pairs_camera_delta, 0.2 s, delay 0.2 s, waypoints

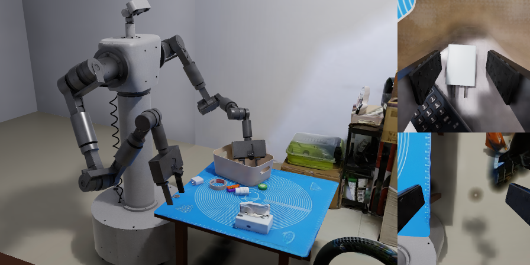R -88 238 1528, 23 94 23, -37 31 -87, 94. L 261 214 2019, 6 98 -17, -99 5 -10, 50. Camera 931, 0 -94 -34

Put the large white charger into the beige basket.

R: position x=+1 y=+0 z=+0 rotation rx=+0.0 ry=+0.0 rz=-0.1 | L: position x=-4 y=-59 z=-22 rotation rx=+0.1 ry=-0.5 rz=+0.2 grip=-1
